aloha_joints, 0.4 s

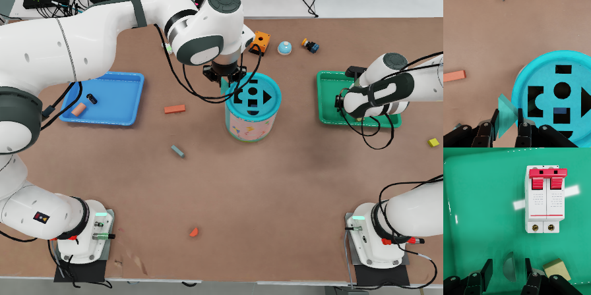R joints 9 11 -3 -150 0 167 15, 455 -487 34, 10 -1 -99, -16 -99 0, 47. L joints -22 21 -36 -95 19 115 -62, 422 14 271, 11 0 -99, -4 -100 0, 27. Camera -98 3 1024, 36 2 -93, 1 -100 -2
[-0.392, 0.374, -0.628, -1.663, 0.340, 2.005, -1.076, 0.30, 0.150, 0.196, -0.060, -2.617, 0.004, 2.922, 0.261, 0.53]

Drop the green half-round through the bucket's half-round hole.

[-0.580, 0.605, -0.602, -1.302, 0.447, 1.838, -1.135, 0.00, 0.153, 0.182, -0.061, -2.627, 0.001, 2.920, 0.265, 0.07]
